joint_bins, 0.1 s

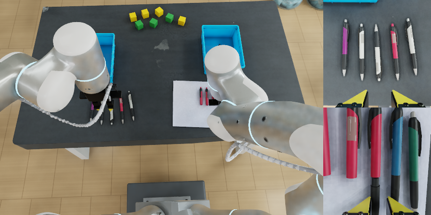R joints 73 -55 -52 139 -16 52 45, 432 -239 25, -2 -25 -97, -6 -97 25, 14. L joints -29 -18 23 116 42 25 -31, 419 239 138, 0 0 -100, 0 -100 0, 23. Camera 72 58 967, 38 -3 -92, -3 -100 1

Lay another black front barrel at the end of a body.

131 132 127 126 130 121 129 41 128 128 128 128 128 128 128 69
